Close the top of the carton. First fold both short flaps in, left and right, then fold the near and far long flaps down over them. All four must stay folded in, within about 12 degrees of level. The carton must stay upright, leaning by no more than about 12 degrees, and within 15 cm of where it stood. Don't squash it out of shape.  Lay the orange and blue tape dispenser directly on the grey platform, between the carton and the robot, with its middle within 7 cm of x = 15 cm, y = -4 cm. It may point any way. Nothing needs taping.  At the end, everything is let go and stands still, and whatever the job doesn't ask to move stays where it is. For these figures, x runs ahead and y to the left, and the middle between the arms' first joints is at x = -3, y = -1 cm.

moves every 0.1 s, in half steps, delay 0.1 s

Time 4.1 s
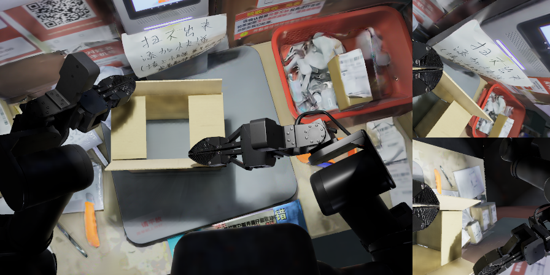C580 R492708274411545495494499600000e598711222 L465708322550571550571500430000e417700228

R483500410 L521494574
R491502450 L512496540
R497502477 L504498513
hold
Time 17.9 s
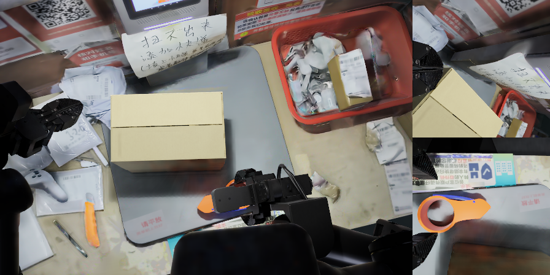C580 R522761259475597495482500598076e604708222 L435712306550571550571500430000e410700203

hold
hold
hold
hold
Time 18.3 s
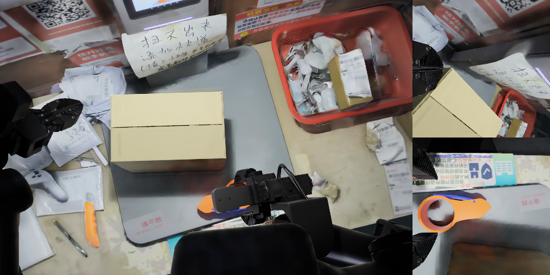C580 R523761259475597495482500598076e604708222 L435712306550571550571500430000e410700203

hold
hold
hold
hold
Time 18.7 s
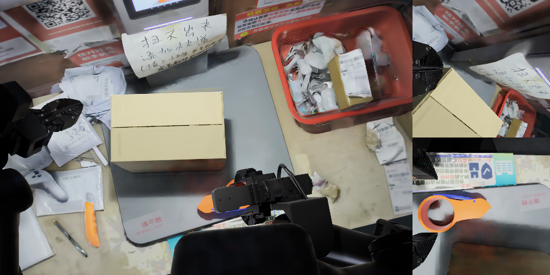C580 R523761259475597495482500598076e604708222 L435712306550571550571500430000e410700203

done
